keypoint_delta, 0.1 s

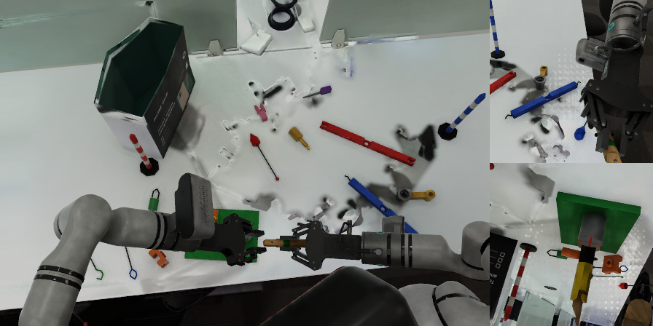R 79 834 160, -94 32 12, -4 24 -97, 15. L 21 814 160, 77 63 4, 11 -7 -99, 26. Camera 1017, 0 93 36, 100 0 0

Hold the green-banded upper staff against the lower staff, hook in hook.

R500500500500504485501497514 L511504500499502505500502496
